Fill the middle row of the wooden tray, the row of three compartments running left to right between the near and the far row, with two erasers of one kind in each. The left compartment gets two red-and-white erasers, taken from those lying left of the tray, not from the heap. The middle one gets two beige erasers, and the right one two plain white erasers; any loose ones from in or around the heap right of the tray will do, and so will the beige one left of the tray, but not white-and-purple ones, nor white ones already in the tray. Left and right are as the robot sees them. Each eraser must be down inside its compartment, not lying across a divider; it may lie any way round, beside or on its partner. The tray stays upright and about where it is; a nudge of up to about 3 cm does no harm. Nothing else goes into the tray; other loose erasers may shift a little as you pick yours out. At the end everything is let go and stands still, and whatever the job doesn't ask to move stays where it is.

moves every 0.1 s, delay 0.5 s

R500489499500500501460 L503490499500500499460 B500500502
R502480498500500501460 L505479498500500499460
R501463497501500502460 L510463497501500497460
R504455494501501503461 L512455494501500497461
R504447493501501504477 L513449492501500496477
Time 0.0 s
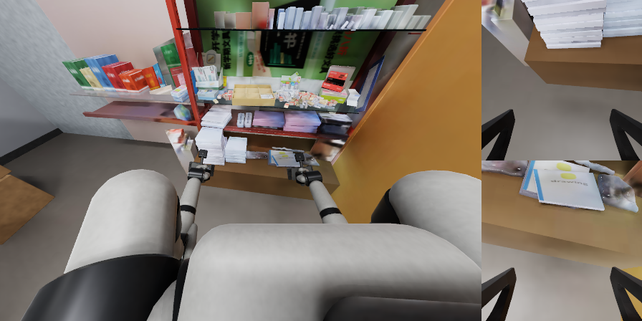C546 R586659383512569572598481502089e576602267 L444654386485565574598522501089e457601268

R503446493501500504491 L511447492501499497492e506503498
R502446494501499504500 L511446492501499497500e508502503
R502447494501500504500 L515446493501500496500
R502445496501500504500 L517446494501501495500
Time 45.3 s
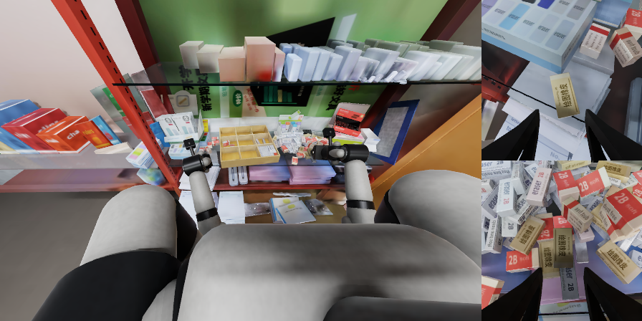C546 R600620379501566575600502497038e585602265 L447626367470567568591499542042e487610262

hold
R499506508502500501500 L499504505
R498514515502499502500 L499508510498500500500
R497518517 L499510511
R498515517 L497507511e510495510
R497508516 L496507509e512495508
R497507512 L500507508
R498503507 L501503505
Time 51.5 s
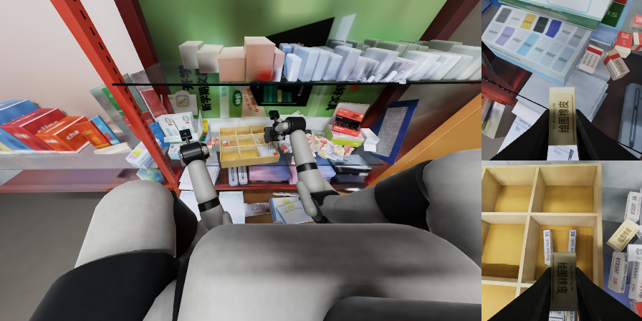C546 R536613401477571567597511522021e562590292 L446615367469568566591501542023e489607268

R470496505500496501500
R472495505500497501500e481490506
R467500506500497500500
R466500504499496502500
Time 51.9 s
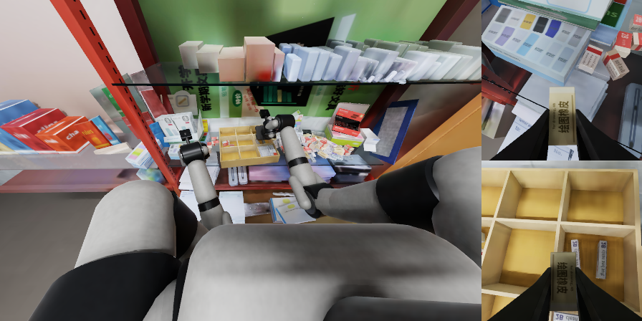C546 R525614404473572564596512526021e557587296 L446615367469568566591501542023e489607268

R476506503
R483514503
R489518500
R493516500
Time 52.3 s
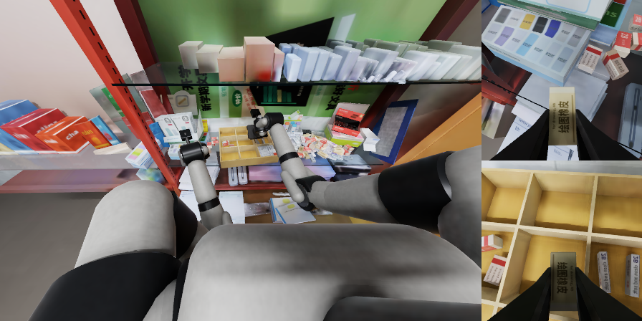C546 R513614406470572563594513530021e551582299 L446615367469568566591501542023e489607268

R495513502
R495514501
R496510501
R495506501
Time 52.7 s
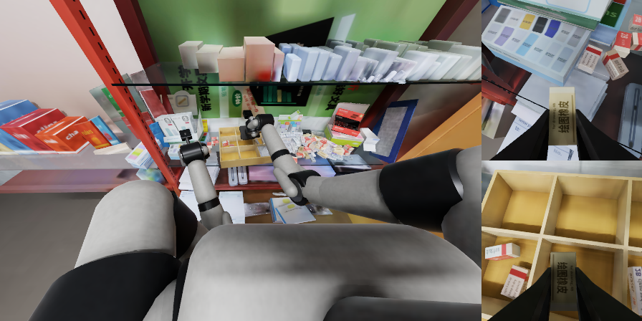C546 R507618407468572562594514532021e547580300 L446615367469568566591501542023e489607268

R495505502
R495506502
R495506502
R494505502
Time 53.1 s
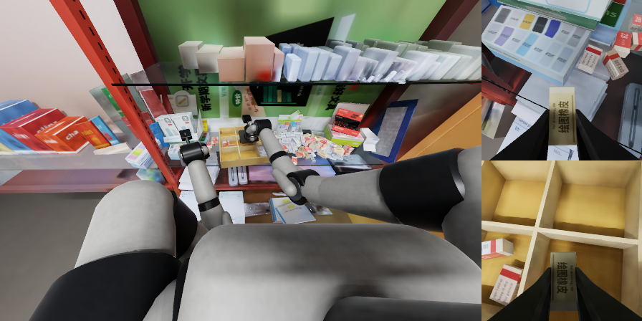C546 R506623408469572562594514532021e546579300 L446615367469568566591501542023e489607268

R495502501
R496500500
R496499500
R496499500
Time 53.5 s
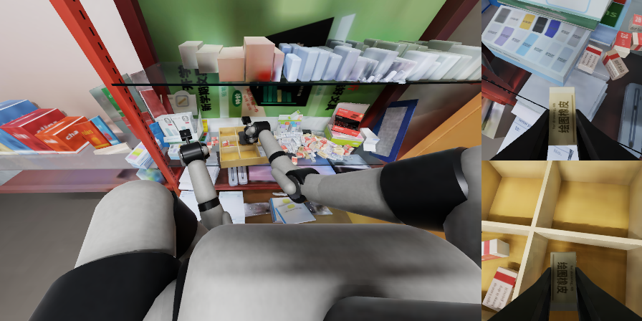C546 R506626409468572562594514532021e546578301 L446615367469568566591501542023e489607268

R496499500
R497500500
R498500499
hold
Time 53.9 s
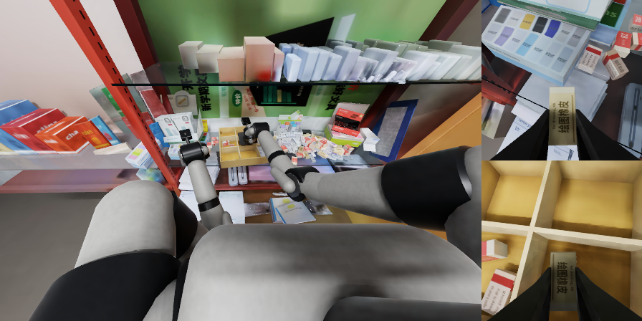C546 R505626410468572562594514532021e545577302 L446615367469568566591501542023e489607268

hold
R499500499500500500514 L500499500500500500505
R499500500500500500509
R500500500500500500505
hold
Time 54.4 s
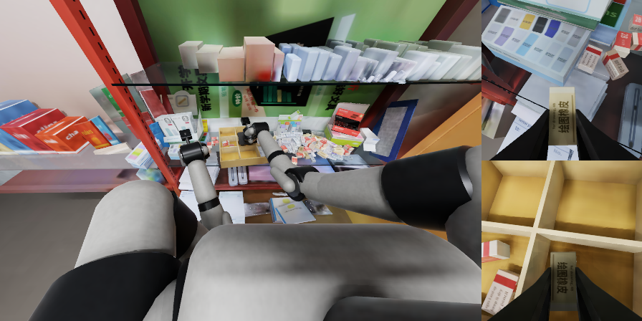C546 R505626409468572562594514532021e545577302 L446615367469568566591501542023e489607268

hold
hold
R500490500 L510499505499503498500
R500479500 L519499511498506497500
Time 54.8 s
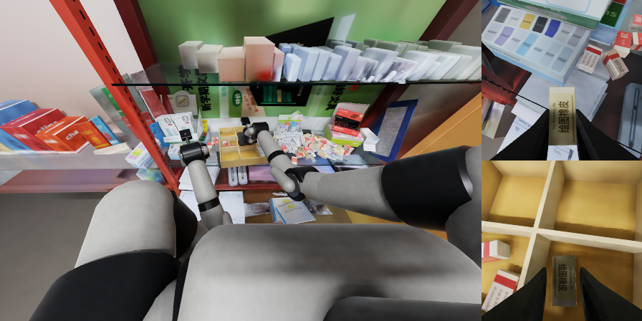C546 R504626410468572562594514532031e545577302 L446615367469568566591501542023e489607268

R503469500 L529498518498509497500
R506466498 L534500520497511496500
R509467498 L536500521496511495500
R520478494501502498500 L535498521496511495500
R527487489501503498500 L536497522497512495500
